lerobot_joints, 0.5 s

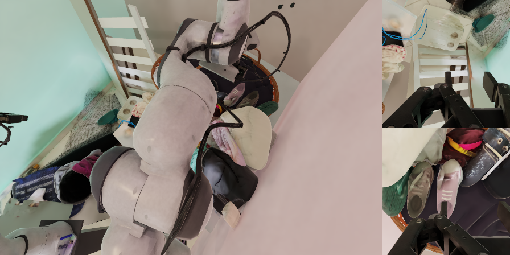R joints -19 12 -4 -89 -5 110 15, 610 -529 401, 10 -15 -98, 61 79 -6, 67. L joints -32 -54 31 -151 31 128 -13, 422 266 406, 47 -7 -88, 16 99 0, 45. Camera 96 -374 975, 44 0 -90, -1 -100 0
{"right_j1.pos": -19.0, "right_j2.pos": 12.4, "right_j3.pos": -4.2, "right_j4.pos": -88.7, "right_j5.pos": -4.8, "right_j6.pos": 110.4, "right_j7.pos": 14.5, "right_grip.pos": 75, "left_j1.pos": -32.3, "left_j2.pos": -54.2, "left_j3.pos": 30.7, "left_j4.pos": -151.0, "left_j5.pos": 31.0, "left_j6.pos": 127.7, "left_j7.pos": -12.8, "left_grip.pos": 51}

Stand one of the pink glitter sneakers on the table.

{"right_j1.pos": -24.5, "right_j2.pos": 29.8, "right_j3.pos": -5.4, "right_j4.pos": -71.2, "right_j5.pos": 1.6, "right_j6.pos": 105.4, "right_j7.pos": 16.1, "right_grip.pos": 75, "left_j1.pos": -32.3, "left_j2.pos": -54.2, "left_j3.pos": 30.7, "left_j4.pos": -151.0, "left_j5.pos": 31.0, "left_j6.pos": 127.7, "left_j7.pos": -12.8, "left_grip.pos": 50}
